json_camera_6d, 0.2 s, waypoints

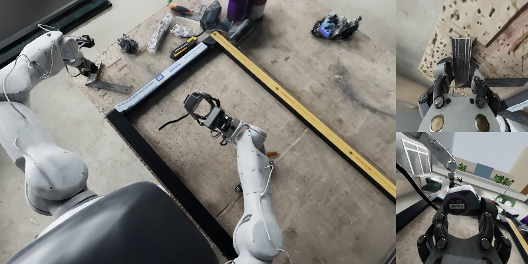R -16 -107 789, -82 -57 -1, 57 -82 -4, 69. L -491 -283 1067, 5 10 99, 98 18 -6, 38. Camera 945, 0 -30 -95
{"right": {"position": [-0.016, -0.107, 0.789], "rotation": [-0.009, 0.038, -0.999, 0.570, -0.821, -0.036], "gripper": 0.069}, "left": {"position": [-0.491, -0.283, 1.067], "rotation": [0.185, -0.978, 0.091, 0.982, 0.180, -0.064], "gripper": 0.038}}

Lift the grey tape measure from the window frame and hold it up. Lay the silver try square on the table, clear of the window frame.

{"right": {"position": [-0.016, -0.107, 0.788], "rotation": [-0.009, 0.038, -0.999, 0.569, -0.821, -0.036], "gripper": 0.028}, "left": {"position": [-0.493, -0.283, 1.067], "rotation": [0.186, -0.979, 0.088, 0.982, 0.181, -0.057], "gripper": 0.053}}
